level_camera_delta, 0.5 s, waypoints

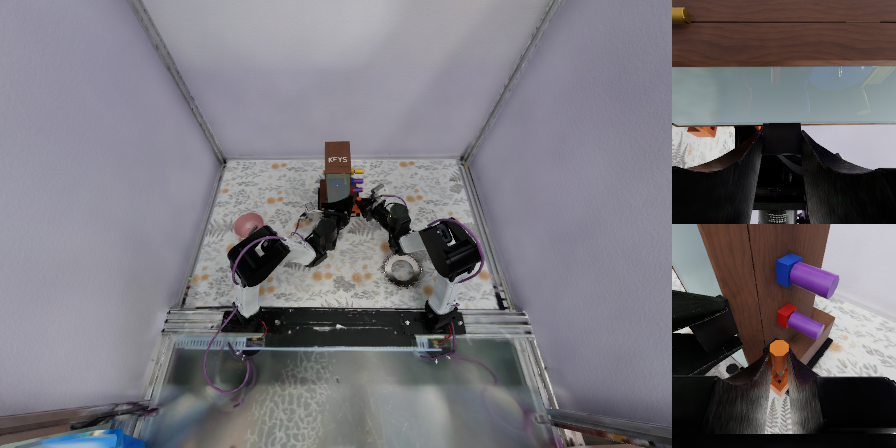R 72 821 587, -64 -2 77, 77 -1 64, 17. L 32 782 559, 23 -2 97, -1 -100 -2, 36. Camera 957, -2 86 51, 100 2 0

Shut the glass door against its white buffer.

R509512489497500499483 L490501507500496501495
